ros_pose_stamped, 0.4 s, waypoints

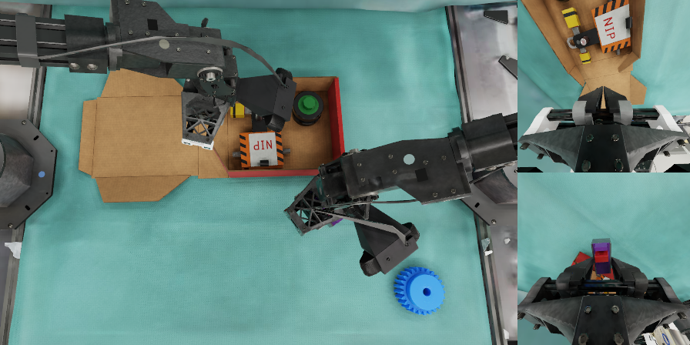R -60 -113 94, 0 -1 -100, -57 82 -1, 36. L 88 83 113, 6 12 -99, -98 20 -4, 0. Camera -140 10 680, 21 -2 -98, -1 -100 2
right_pose: {position: {x: -0.0597, y: -0.1129, z: 0.0938}, orientation: {x: 0.301, y: -0.954, z: 0.004, w: 0.003}}
right_gripper: {position: 0.0361}
left_pose: {position: {x: 0.0877, y: 0.0830, z: 0.1132}, orientation: {x: -0.633, y: 0.771, z: 0.028, w: 0.064}}
left_gripper: {position: 0.0000}

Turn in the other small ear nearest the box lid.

right_pose: {position: {x: 0.0280, y: -0.1054, z: 0.0972}, orientation: {x: 0.094, y: -0.996, z: -0.004, w: 0.000}}
right_gripper: {position: 0.0245}
left_pose: {position: {x: 0.1391, y: 0.0900, z: 0.1094}, orientation: {x: -0.906, y: 0.414, z: 0.087, w: 0.019}}
